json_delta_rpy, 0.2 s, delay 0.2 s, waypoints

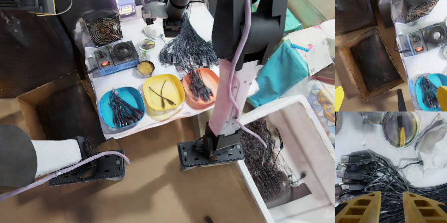R 426 -98 110, 20 14 -97, 98 -1 20, 22. L 272 236 316, 48 2 -88, -1 -100 -3, 94. Camera -79 9 567, 38 -13 -92, -14 -99 8

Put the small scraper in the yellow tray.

{"right": {"position": {"x": 39.6, "y": 53.8, "z": -5.1}, "rotation": {"roll": 0.6, "pitch": -1.7, "yaw": 7.8}, "grip": 0.24}, "left": {"position": {"x": 0.1, "y": 0.0, "z": 0.2}}}
